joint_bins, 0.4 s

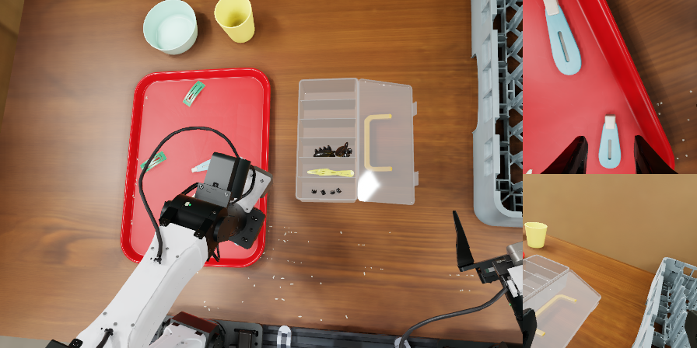R joints -2 2 2 0 -21 -13, 237 -194 206, 94 34 -2, 34 -92 22, 94. L joints -13 79 41 -45 -1 10, 223 192 57, 12 -3 -99, -41 -91 -2, 31. Camera 149 3 869, 19 19 -96, 5 -98 -18

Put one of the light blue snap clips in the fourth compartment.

128 128 128 128 128 128 255 130 126 124 132 129 132 84
